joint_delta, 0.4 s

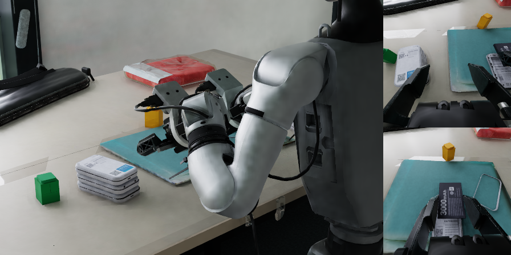R joints -33 -3 34 -13 59 47 -76, 320 0 46, 81 1 -59, 3 -100 2, 47. L joints -6 32 5 -45 -75 66 53, 276 161 71, 83 0 -55, 1 -100 0, 74. Camera -626 849 550, 71 -60 -37, -65 -76 0

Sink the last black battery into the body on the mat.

R571541521430448538474489 L500500500500500500500501
